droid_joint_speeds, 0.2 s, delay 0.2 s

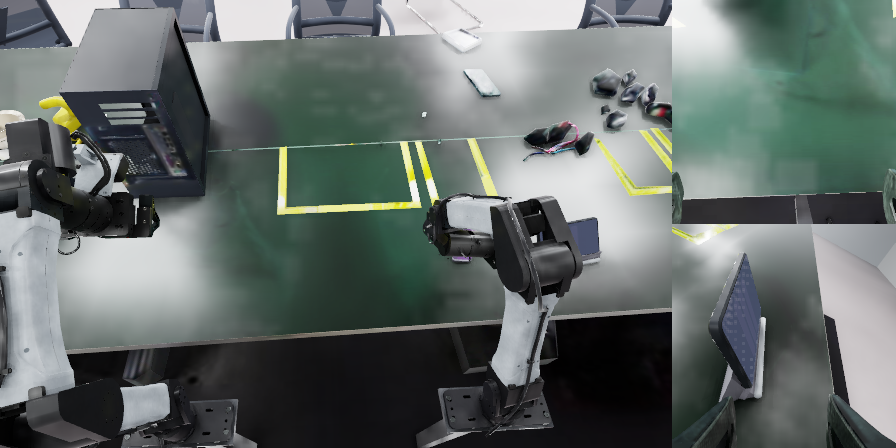R joints 10 116 68 -75 76 98, 304 -421 118, 4 -98 -21, -89 -13 43, 46. L joints 13 77 98 -84 5 12, 274 357 306, 46 1 -89, 0 -100 -1, 98. Camera -109 17 837, 56 -3 -83, -5 -100 0

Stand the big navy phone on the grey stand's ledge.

done
